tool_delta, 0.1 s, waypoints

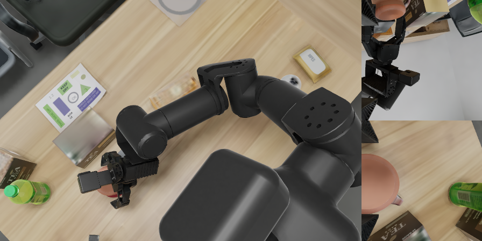R -216 1051 62, -45 88 -14, -29 0 96, 107. L -212 905 -68, 8 -11 99, 23 -97 -12, 108. Camera 1109, 0 97 23, 100 0 0

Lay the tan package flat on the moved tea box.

R500502461500499501499 L500500500501500500499
